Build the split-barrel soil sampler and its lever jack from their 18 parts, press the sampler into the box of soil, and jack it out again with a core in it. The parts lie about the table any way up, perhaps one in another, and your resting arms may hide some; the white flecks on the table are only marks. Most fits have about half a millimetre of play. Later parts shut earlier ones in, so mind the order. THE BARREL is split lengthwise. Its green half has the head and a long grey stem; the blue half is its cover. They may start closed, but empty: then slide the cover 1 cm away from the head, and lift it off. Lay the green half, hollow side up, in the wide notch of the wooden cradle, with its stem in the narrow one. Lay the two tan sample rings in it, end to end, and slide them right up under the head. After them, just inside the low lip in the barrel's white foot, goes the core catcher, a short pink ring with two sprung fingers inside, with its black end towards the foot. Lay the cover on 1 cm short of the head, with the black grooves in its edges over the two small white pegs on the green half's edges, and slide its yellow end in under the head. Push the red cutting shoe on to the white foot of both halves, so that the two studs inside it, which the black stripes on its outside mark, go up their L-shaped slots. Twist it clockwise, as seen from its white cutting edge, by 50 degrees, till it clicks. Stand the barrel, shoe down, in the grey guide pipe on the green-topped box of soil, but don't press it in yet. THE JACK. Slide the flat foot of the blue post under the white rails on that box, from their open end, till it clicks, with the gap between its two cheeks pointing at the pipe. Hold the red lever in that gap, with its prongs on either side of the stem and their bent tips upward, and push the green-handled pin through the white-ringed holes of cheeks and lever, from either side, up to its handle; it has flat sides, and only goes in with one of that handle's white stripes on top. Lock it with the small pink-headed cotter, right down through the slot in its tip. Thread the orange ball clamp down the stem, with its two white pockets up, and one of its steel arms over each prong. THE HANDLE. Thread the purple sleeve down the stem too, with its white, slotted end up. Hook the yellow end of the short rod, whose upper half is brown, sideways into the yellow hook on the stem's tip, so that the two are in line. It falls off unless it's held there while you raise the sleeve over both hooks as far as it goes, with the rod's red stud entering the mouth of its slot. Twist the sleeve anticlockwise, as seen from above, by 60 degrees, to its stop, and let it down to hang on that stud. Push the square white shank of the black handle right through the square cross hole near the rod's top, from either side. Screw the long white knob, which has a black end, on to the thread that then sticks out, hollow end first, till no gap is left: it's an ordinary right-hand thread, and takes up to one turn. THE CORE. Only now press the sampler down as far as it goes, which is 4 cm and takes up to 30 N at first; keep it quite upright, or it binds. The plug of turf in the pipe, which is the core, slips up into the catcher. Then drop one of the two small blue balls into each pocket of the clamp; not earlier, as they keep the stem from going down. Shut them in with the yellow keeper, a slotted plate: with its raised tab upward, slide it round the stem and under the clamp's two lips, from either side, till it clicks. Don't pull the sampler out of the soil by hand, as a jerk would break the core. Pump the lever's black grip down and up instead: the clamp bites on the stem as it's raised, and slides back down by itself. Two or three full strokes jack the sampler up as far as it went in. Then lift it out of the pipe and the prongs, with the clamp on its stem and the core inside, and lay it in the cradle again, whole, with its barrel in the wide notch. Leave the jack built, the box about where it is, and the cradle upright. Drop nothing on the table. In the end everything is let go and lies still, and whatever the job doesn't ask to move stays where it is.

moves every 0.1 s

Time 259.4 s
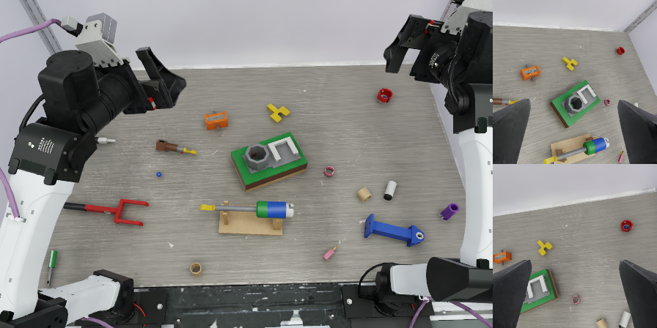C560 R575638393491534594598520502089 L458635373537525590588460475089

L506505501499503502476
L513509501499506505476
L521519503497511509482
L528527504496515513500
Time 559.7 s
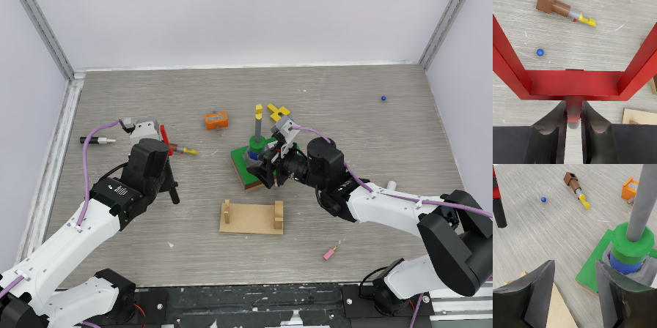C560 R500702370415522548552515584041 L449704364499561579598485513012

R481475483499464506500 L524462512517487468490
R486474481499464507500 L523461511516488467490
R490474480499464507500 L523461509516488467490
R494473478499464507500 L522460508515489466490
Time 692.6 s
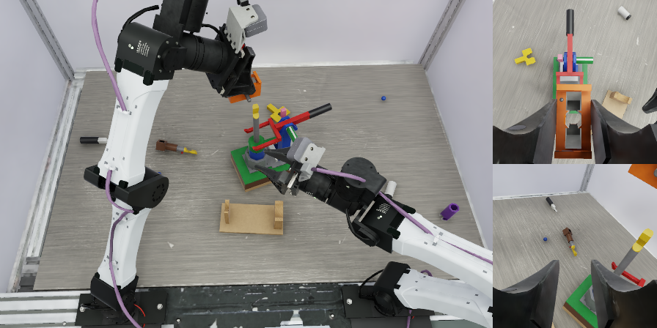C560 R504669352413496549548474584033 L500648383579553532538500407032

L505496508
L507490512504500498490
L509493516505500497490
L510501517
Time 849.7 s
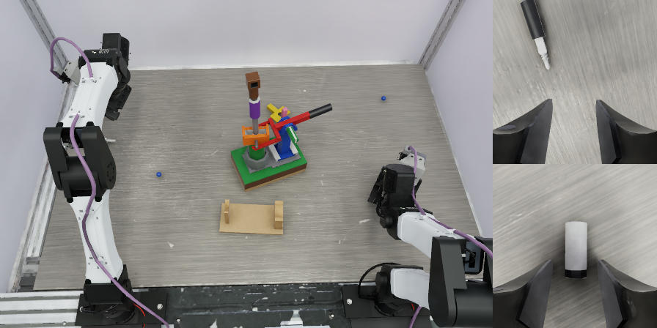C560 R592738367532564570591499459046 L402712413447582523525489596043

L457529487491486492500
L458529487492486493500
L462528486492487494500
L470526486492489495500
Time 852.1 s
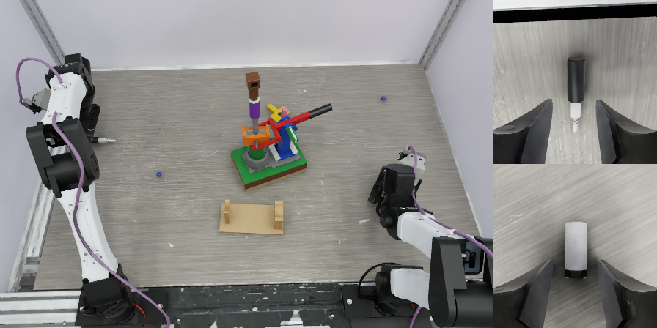C560 R592738368532563570591499459046 L382730406453588502501498600043

L501497501
L501495502
L501496502
L501496501
L501496501
L500496501
L500496501
L500496501
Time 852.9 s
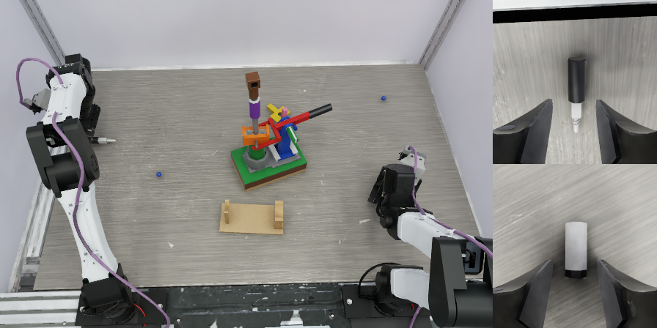C560 R592738368532563570591499459046 L382730406453588502501498600043

L500496501
R500500500499500500464 L500496501
R500500500500500500464 L499496501
R500500500500500500474 L499496501
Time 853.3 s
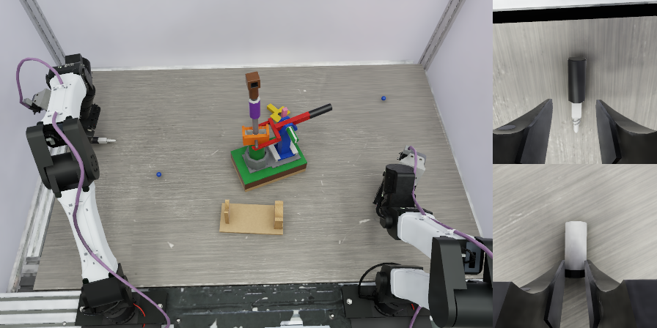C560 R592739367532564570591499459019 L382730406453588502502499600043

R500500501500500500491 L499496501
R500499501500500500491 L499496501
R500499501500500500491 L499497501
L499497501
L500498500
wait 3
R499492504501500500490 L498504501499499502500
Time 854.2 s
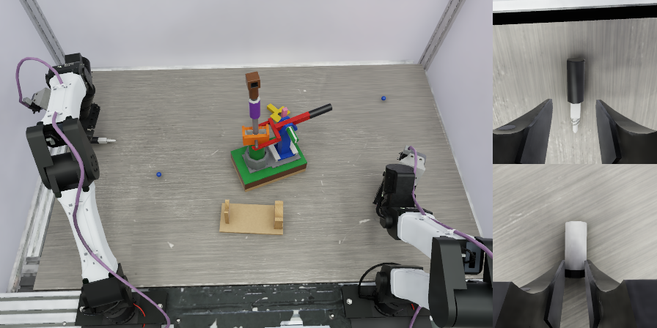C560 R592738367532564570591499459019 L382730406453588502501498600043

R499484508502500500490 L497508502499499504500
R499478508 L494514503498499504500
R499475508 L492522503498498504500
R498474505500499500490 L493528504498499502500
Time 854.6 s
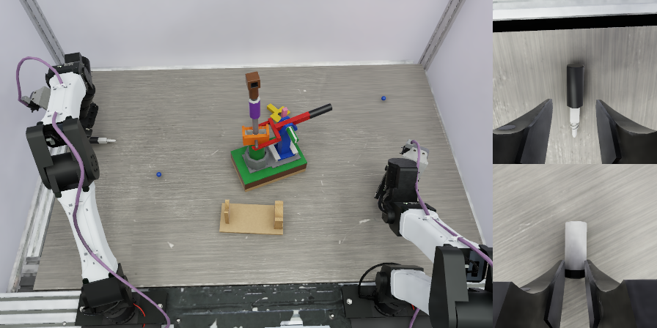C560 R592733369532562571591500459019 L380729407449586502501498600043

R498476502497499501490 L493533503
R497477501489497502490 L494535501
R495478501482495502490 L496534499496499500500
R494482499477494503490 L498531497496500499500
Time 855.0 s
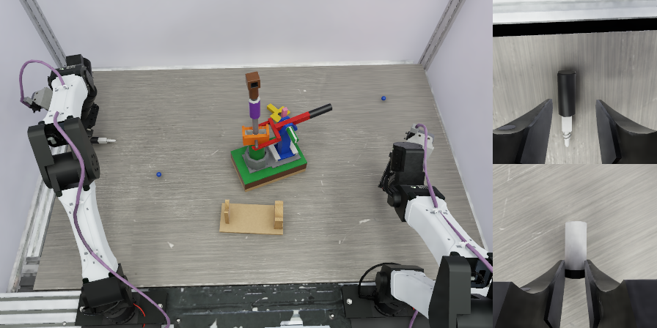C560 R592723372531567568591498460019 L379732409448585504501496600043

R493490494472493504490 L498528495495500499500
R493497486469492504490 L499525494495500499500
R492499482468492505490 L499524494495500499500
R492498480469492506490 L499524494495500499500
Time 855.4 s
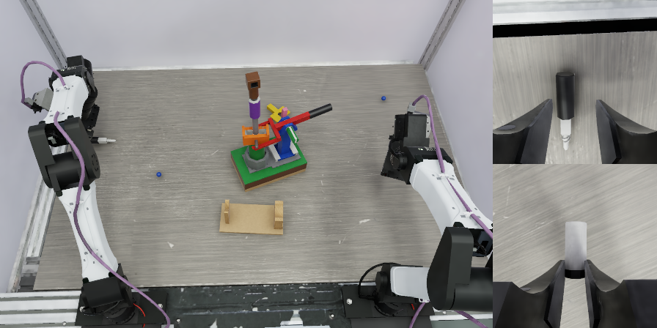C560 R590718373527582551593491465019 L379733409448585504501496600043

R492497480469492506490 L499524494495500499500
R492498479469492507490 L499522493495499499500
R491498478469492507490 L499516495496499499500
R491500477470492508490 L499506497
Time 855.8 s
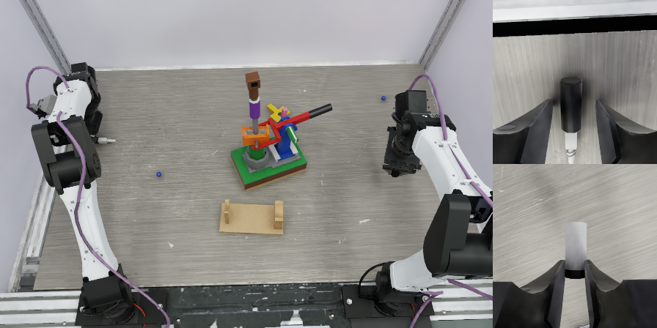C560 R589716372522592533595488472019 L379739408449586500501500600043

R491500476470493509490 L498498499
R491502476470493510490 L499498500
R491503476470494510490 L499498499
R490505476469494511490 L499498499
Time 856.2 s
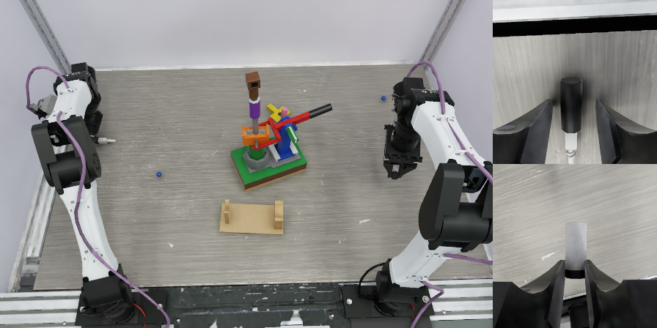C560 R588716370514599507597487480019 L379739408449586500501501600043

R490506476469494511490 L499498499
R490507477470495512490 L499498499
R490508477470496512490 L499498499
R490509476470496513490 L499498499
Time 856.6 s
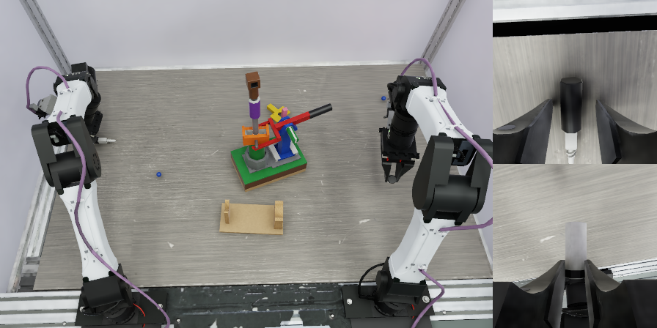C560 R587720368507598483599491486020 L379739408449586500501501600043

R490509477470497513490 L499498500
R490510476470497513490 L499498500
R491509476471498512490 L499498500
R492506477475498511490 L499498500
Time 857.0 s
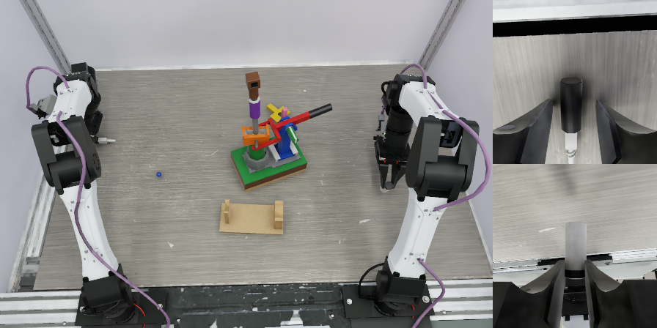C560 R586725365501592461599495490020 L379739408449586500501501600043

R493503479480499509490 L499498500
R494500481484499507490 L499498500
R495499483487499506490 L499498500
R495500485488499506490 L499498500
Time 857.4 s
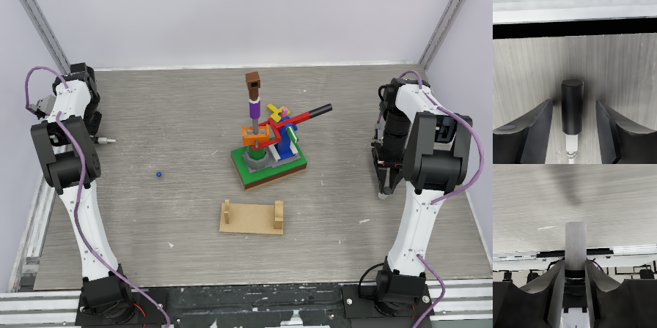C560 R586728363498588453600497491020 L379739408449586500501501600043

R495499486489499505490 L501498501
R495500487490500505490 L502498502
R495500487491500504490 L502498502
R495499488492500504490 L502498502
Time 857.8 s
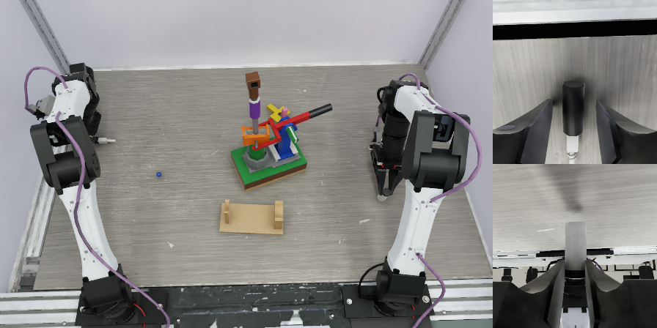C560 R585730363497587450600498491020 L378739407449586499500501600043

R496498488492500504490 L502498502
R496498488492500504490 L502498502
R496498488492500504490 L502498502
R496497488493500504490 L501499501
R495497488493500504490 L501499501
R496497488493500504490
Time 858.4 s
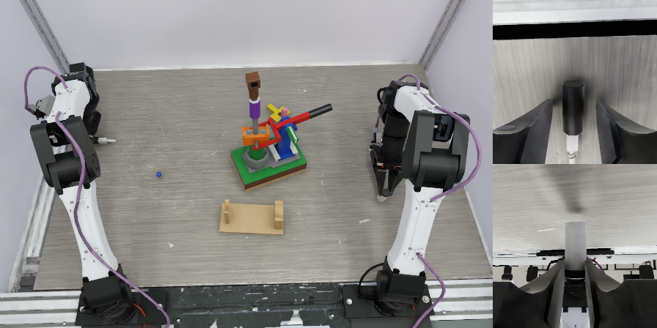C560 R585730362496586449600499491020 L378739407449586500500501600043

R496497489493500503490
R498497491495500502490
R499497494497500501490
R500498497
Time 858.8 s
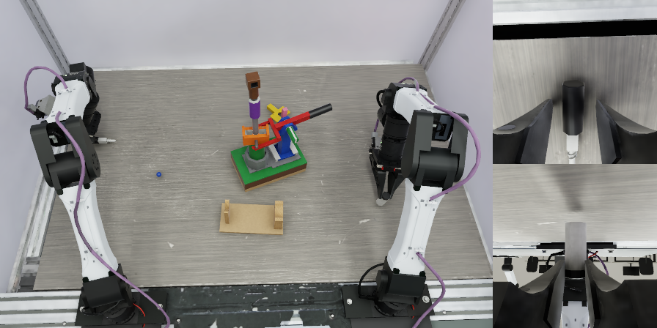C560 R585730360494583445600501491020 L378739407449586500500501600043

hold
hold
L500500500500501500467
L500499500501501500467
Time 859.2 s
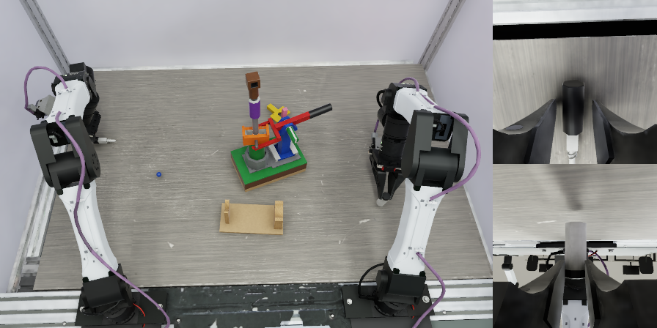C560 R585729360494583444600501491020 L378739407449586500500501600035

L500499500501501500475
L500500500500500500491
L501500500500500500491
L501499500501500500491
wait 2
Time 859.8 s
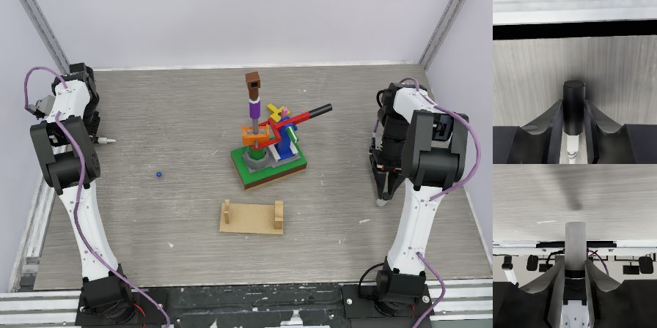C560 R585729360494583444600501491020 L378739407449586500500500600020

hold
hold
hold
R499502501
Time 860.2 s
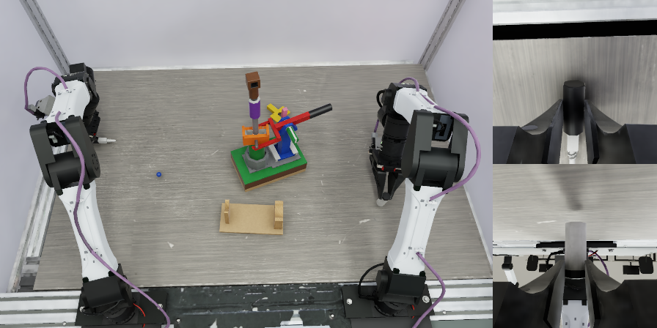C560 R585729360494583444600501491020 L378739407449586500500500600020

R498505501500499499490
R498506501
R499508502
R498510502
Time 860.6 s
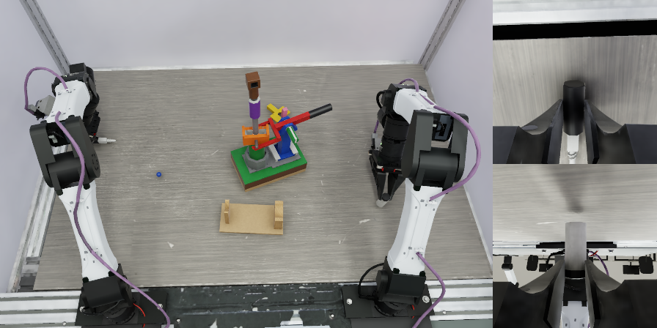C560 R585730359494583444600501491020 L378739407449586500500500600020

R498510502
R498510502
R498509502
R498508502
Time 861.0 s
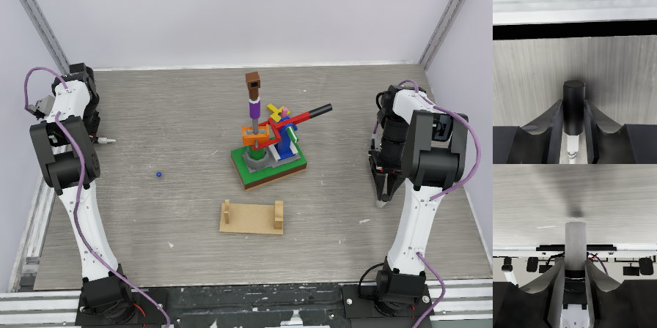C560 R585731360494583445600501491020 L378739407449586500500500600020

R498507502
R498506501
R498506501
R498506501
R499506501
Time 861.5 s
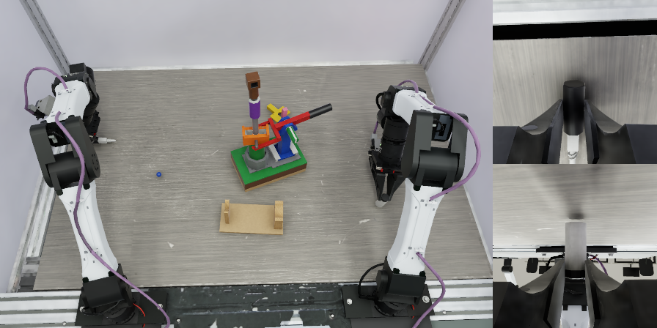C560 R585731360494583445600501491020 L378739407449586500500500600020

R499505501
R499503500
hold
hold
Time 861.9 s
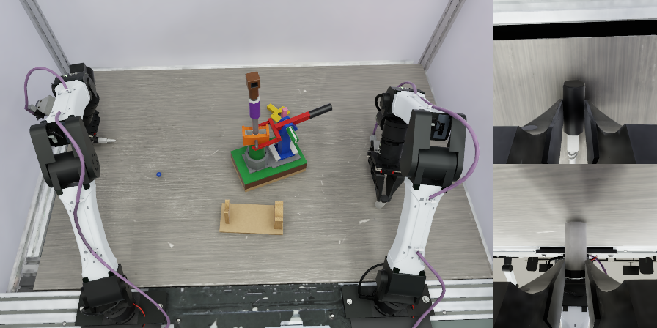C560 R585733360494583444600501491020 L378739407449586500500500600020

hold
R500500501501500500523
R500500501501500500523
R500500501501500500520
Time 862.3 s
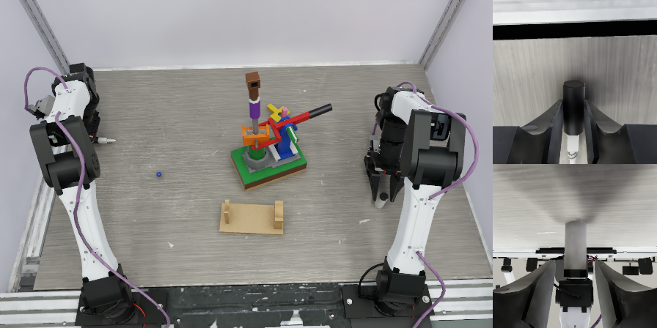C560 R584733360495583445600501491041 L378739407449586500500500600020

hold
hold
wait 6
R501498500505501499500 L499495503
R502497500510501499500 L499490506502500501490
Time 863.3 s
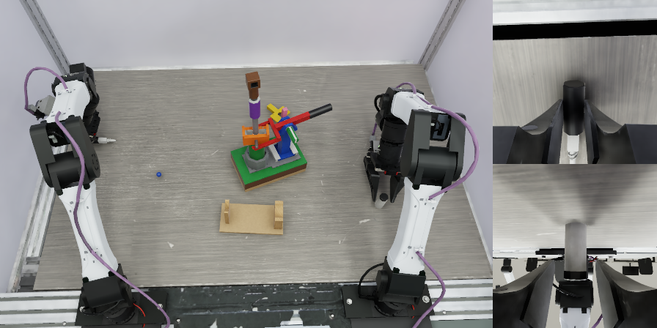C560 R584734359495583445600501491042 L378739407449586500500500600020

R501496502516500498500 L499486506
R501493507522500497500 L499484506
R501494511526500496500 L501482507503501500490
R502498512527500496500 L504481508503501499490
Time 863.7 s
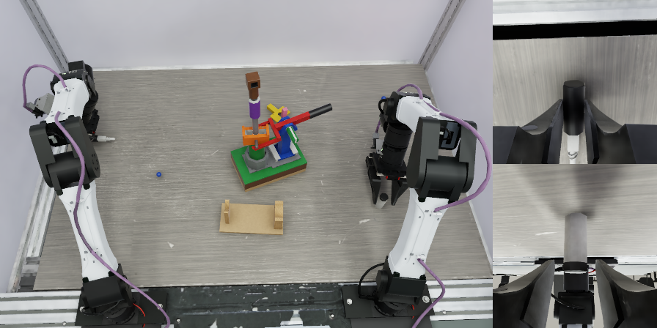C560 R584732357496591459600501491042 L378737407449586500500500600020

R502502512527500496500 L509482510504502498490
R502504514527500496500 L514482513506502496490
R503505517527500496500 L522482519509504495490
R503505519526500496500 L528481524512505493490
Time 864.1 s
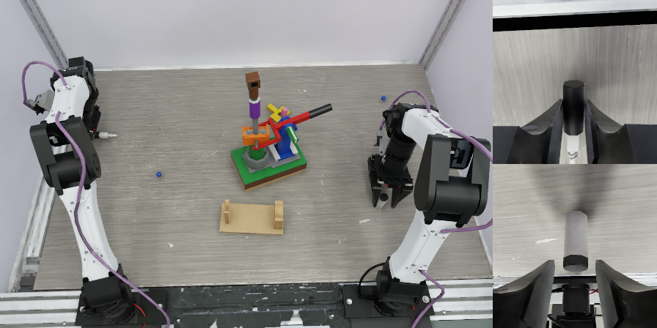C560 R584732356498598478600501492042 L381734409451587503502497600020

R503505520524500496500 L531478530515505493490
R503505519521500496500 L532477534518504493490
R503503519516500497500 L531479536519504492490
R503501518512500498500 L532481536519504492490
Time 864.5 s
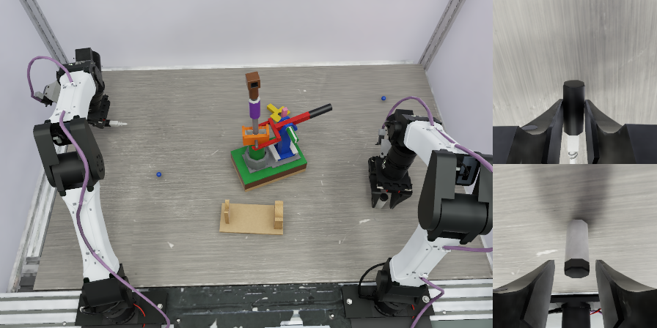C560 R584734357499600492600501492042 L390729417456588517507485599020

R503499516509500498500 L532483534518504491490
R503499513507500498500 L533483534518505491490
R503498511506500498500 L534481534518505491490
R503498510506500498500 L535479534519505491490
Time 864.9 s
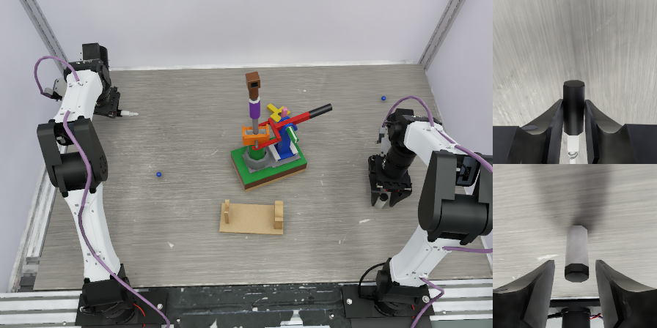C560 R584734359499600495600500492042 L398725423463588530510472596020

R502498509505500499500 L535476534519506491490
R502498506504500499500 L535474532519506491490
R501500503 L535473532519506491490
L536472531519506491490
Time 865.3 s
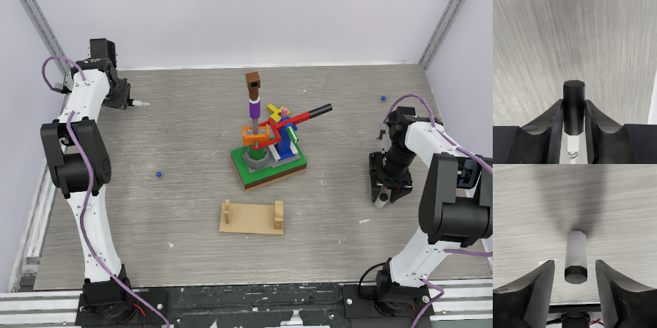C560 R584733361500600500600500492042 L407721429471586542513460591020

L537471530519507490490
L538470529519507490490
L538469527519507490490
L538467526519507490490
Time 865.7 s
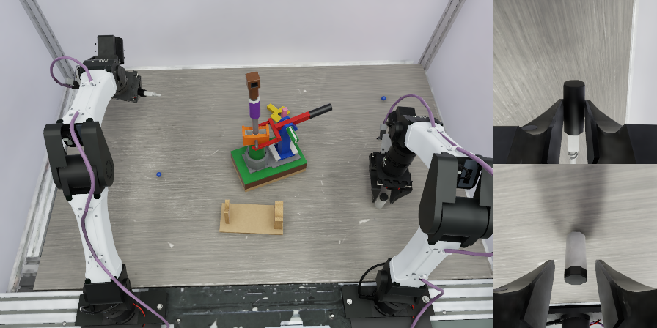C560 R585734361500600500600500492042 L416716434479582554515449584020

L538466525519508490490
L538464524519508489490
L538463523519509489490
L539463521518509489490
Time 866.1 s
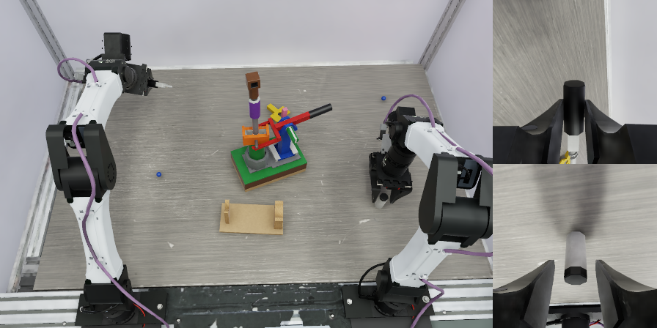C560 R584734361500600500600500492042 L426710438489576564517438577020

L540462519518509489490
L541461518518509490490
L541460516518510489490
L540458515519510489490
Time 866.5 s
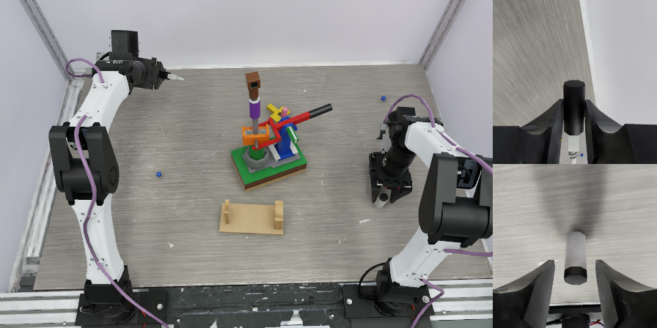C560 R584734361500600500600500492042 L436704441499570572518430569020

L539457513519510489490
L539457511518510489490
L540455510518511489490
L540454508518511489490
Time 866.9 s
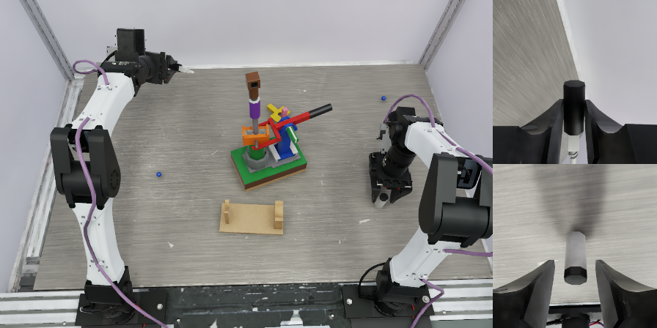C560 R584734361500600500600500492042 L445697442509562578517422560020

L540455506518512489490
L539455504518512489490
L539454502518512489490
L539453501518512489490
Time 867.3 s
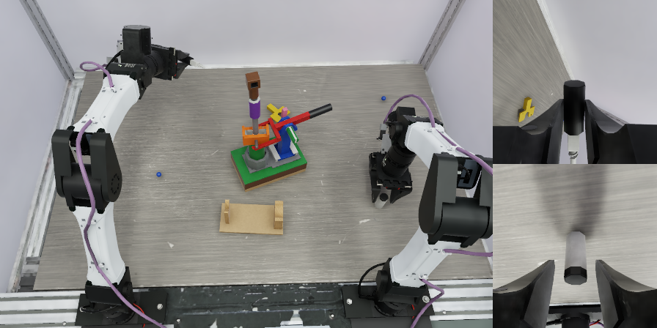C560 R584734361500600500600500492042 L454690442520553582516416551020

L539452498518513489490
L539451497518513489490
L538452494518513490490
L538452493518513490490
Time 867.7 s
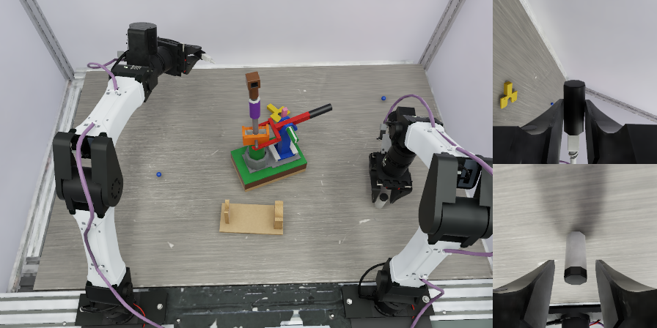C560 R584734361500600500600500492042 L463682440531544584515410541020

L537452491517513490490
L537452489517514489490
L535452487517514489490
L535453485517514490490
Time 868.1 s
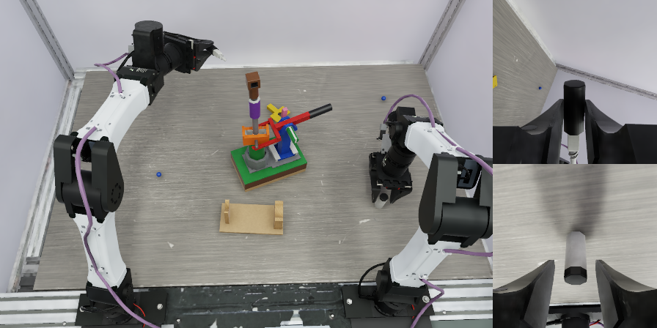C560 R584734361500600500600500492042 L472675437541534584513406532020

L534453483517514490490
L534452481518515490490
L533453479517515490490
L532454477517515490490
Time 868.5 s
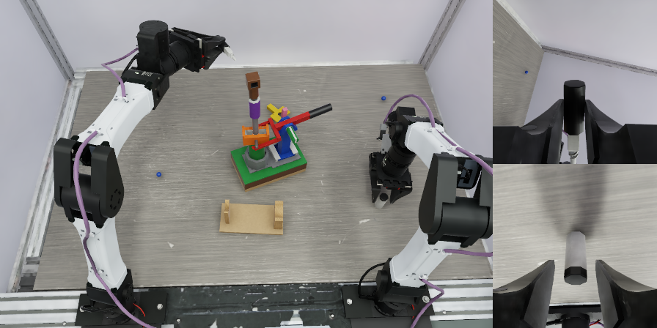C560 R584734361500600500600500492042 L481667432552525582510403523020

L531455475517514490490
L530456473517514490490
L528458472516514491490
L525459473516513491490
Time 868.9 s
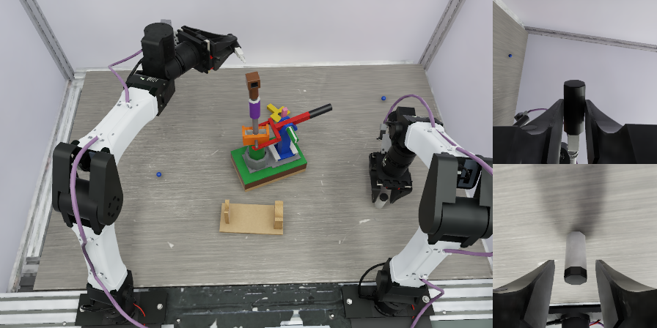C560 R584734361500600500600500492042 L488662426560516578507401515020

L519465478514510493490
L516470480513508493490
L514473482512507494490
L513477483511507494490
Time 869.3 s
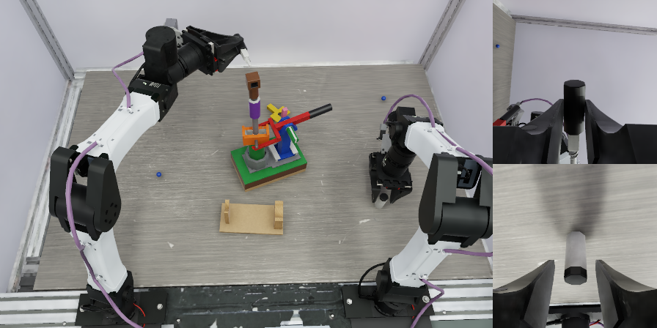C560 R584734361500600500600500492042 L492657421565509575504400509020

L511478486510506495490
L509480487509505496490
L507482488509504496490
L507483487509504496490
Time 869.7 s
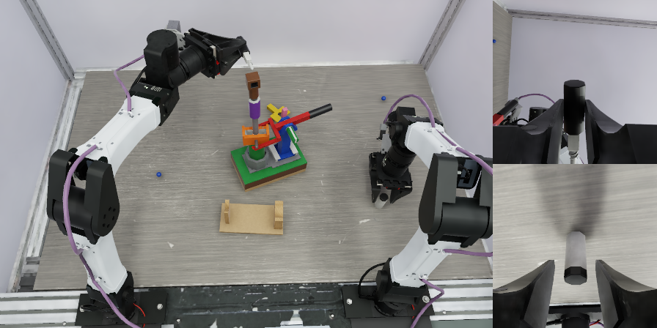C560 R584734361500600500600500492042 L493657418566508574503400507020

L506484489508504496490
L507484490508503496490
L507484490508503496490
L506484492508503496490
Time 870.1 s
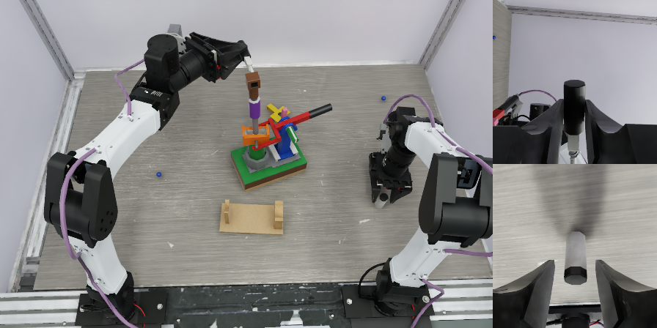C560 R584734361500600500600500492042 L494657415567508574503400507020

L505483494508503496490
L504482497508502496490
L504483498508502496490
L504483498508502497490
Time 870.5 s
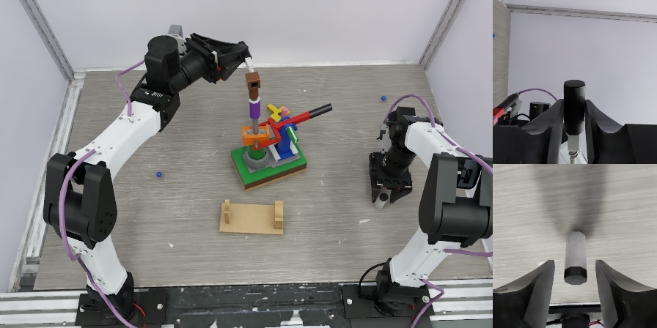C560 R584734361500600500600500492042 L494657415567507574503400506020

L504483498507502497490
L503485498507502497490
L503487498506502497490
L503489498505502498490
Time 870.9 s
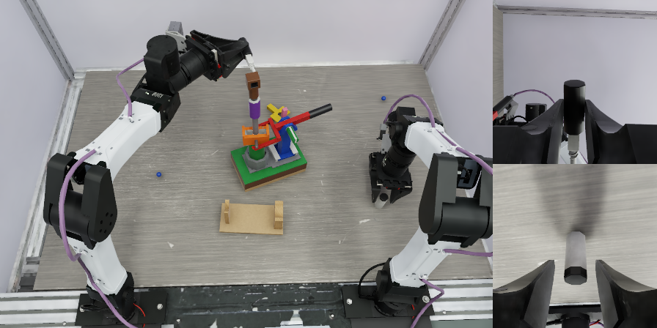C560 R584734361500600500600500492042 L495654415568502573501400501020

L502494499503502499490
L502498500
L501500500
hold
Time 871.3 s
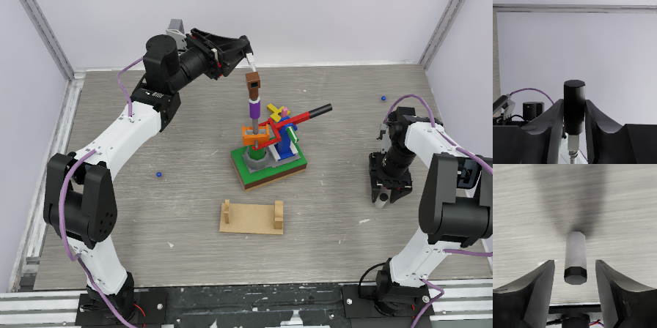C560 R584734361500600500600500492042 L496652414569499572500400499020

L500502502
L500501502
L500501502
L500501502
L500502502
L500502502
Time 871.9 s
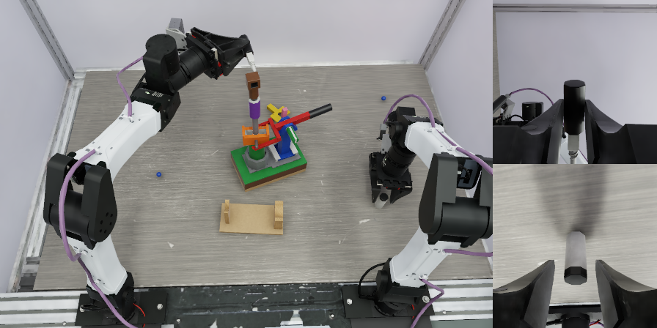C560 R584734361500600500600500492042 L496652414569499572500400498020

L500503502
L500504502
L500504502
L500505502
L500505502
R500502501498500500500 L500505502
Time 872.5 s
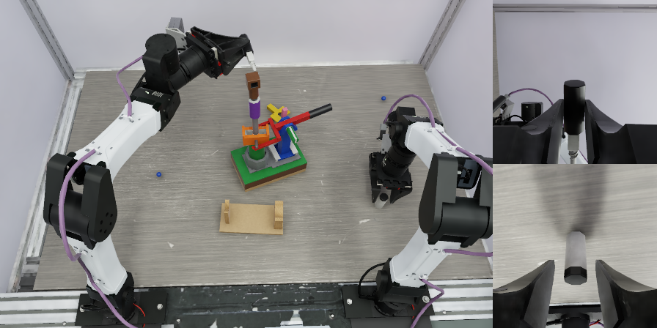C560 R584734361500600500600500492042 L496651414569499572500400498020

R501504502496500500500 L500505502
R501504502496500500500 L500504502
R501503503497500500500 L500504501
R501499504 L500503501
